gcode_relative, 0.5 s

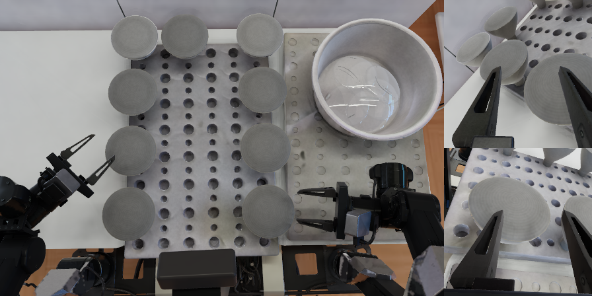R 143 -182 168, 11 97 -21, 95 -4 29, 56. L 262 233 198, 72 -67 -19, -68 -61 -41, 56. Camera 126 -9 868, 20 -1 -98, -2 -100 1

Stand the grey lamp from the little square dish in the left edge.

M2
